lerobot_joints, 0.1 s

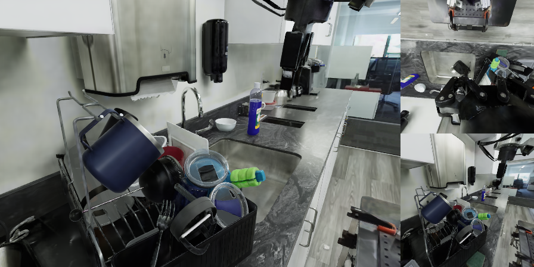R joints 3 -37 8 -145 1 114 4, 377 63 517, 11 -5 -99, -6 100 -6, 65. Camera 248 568 586, 54 -77 -35, -82 -58 0
{"j1.pos": 2.7, "j2.pos": -36.9, "j3.pos": 7.6, "j4.pos": -144.7, "j5.pos": 1.1, "j6.pos": 113.6, "j7.pos": 3.9, "grip.pos": 73}

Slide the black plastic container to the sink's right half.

{"j1.pos": 6.8, "j2.pos": -29.0, "j3.pos": -3.7, "j4.pos": -149.7, "j5.pos": 3.0, "j6.pos": 130.7, "j7.pos": -21.1, "grip.pos": 52}
